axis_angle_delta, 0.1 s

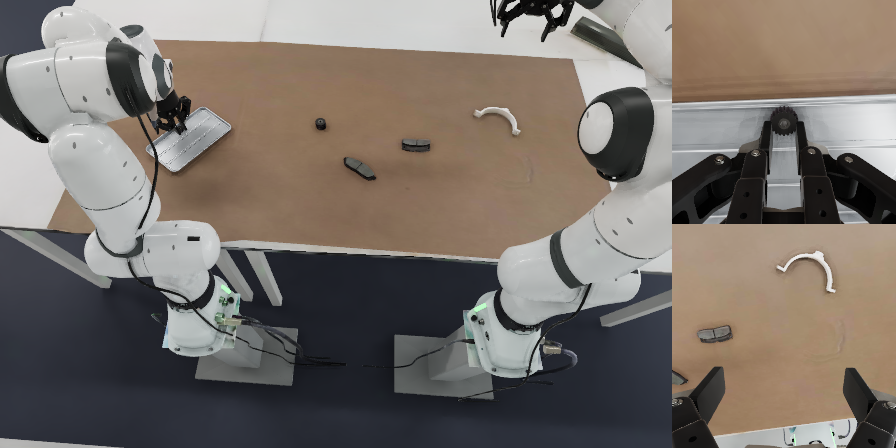R 558 -366 350, -5 -2 -100, -15 -99 3, 88. L 498 561 21, 1 0 -100, 79 -61 1, 21. Camera -285 29 969, 45 2 -89, 6 -100 1

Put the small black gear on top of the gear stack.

right position: -0.2 0.6 -1.0; rotation: 0.01 0.03 -1.00 3.1
left position: 0.3 -0.1 1.8; rotation: 0.88 -0.10 0.47 0.1; gripper: 0.0
